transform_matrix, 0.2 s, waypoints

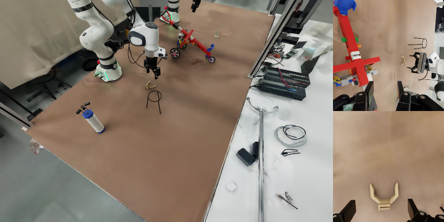R 340 -453 89, -4 -8 -100, 96 -29 -1, 87. L 411 44 364, 1 -71 -70, 2 -70 71, 43. Camera 855 -1124 852, -29 49 -82, 87 49 -2
right matrix: 0.283 0.958 -0.040 0.340 0.955 -0.285 -0.084 -0.453 -0.092 -0.014 -0.996 0.089; gripper: 0.087
left matrix: 1.000 0.017 0.011 0.411 0.019 -0.703 -0.711 0.044 -0.005 0.711 -0.703 0.364; gripper: 0.043

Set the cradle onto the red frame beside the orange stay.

right matrix: 0.252 0.968 -0.020 0.337 0.963 -0.253 -0.098 -0.461 -0.100 0.005 -0.995 0.073
left matrix: 1.000 0.016 0.010 0.411 0.018 -0.704 -0.710 0.044 -0.004 0.710 -0.705 0.364; gripper: 0.042
